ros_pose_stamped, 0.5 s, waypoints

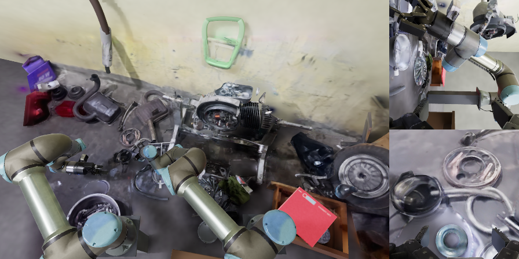R 584 361 84, 39 39 -83, 72 -69 1, 88. L 383 519 261, -9 -100 0, 1 0 100, 88. Camera -114 -8 1547, 52 -1 -85, -1 -100 0
right_pose: {position: {x: 0.5836, y: 0.3613, z: 0.0842}, orientation: {x: -0.881, y: -0.375, z: -0.268, w: 0.110}}
right_gripper: {position: 0.0876}
left_pose: {position: {x: 0.3829, y: 0.5190, z: 0.2609}, orientation: {x: 0.708, y: -0.030, z: -0.034, w: 0.705}}
left_gripper: {position: 0.0876}

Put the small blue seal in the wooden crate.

right_pose: {position: {x: 0.5839, y: 0.3710, z: 0.0832}, orientation: {x: -0.875, y: -0.390, z: -0.261, w: 0.117}}
right_gripper: {position: 0.0870}
left_pose: {position: {x: 0.3828, y: 0.5187, z: 0.2611}, orientation: {x: 0.708, y: -0.030, z: -0.034, w: 0.705}}
